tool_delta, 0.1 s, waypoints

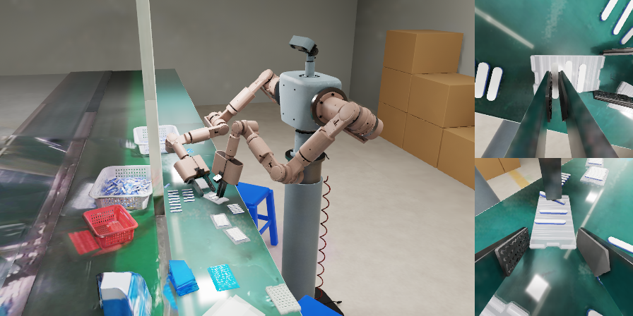R -139 833 1833, 55 61 -57, -71 -1 -70, 64. L -77 820 1771, -23 97 5, -69 -21 70, 7. Camera 851, 0 34 94, 100 0 0

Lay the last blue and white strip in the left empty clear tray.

R500500499501500500497 L499499505500501501497
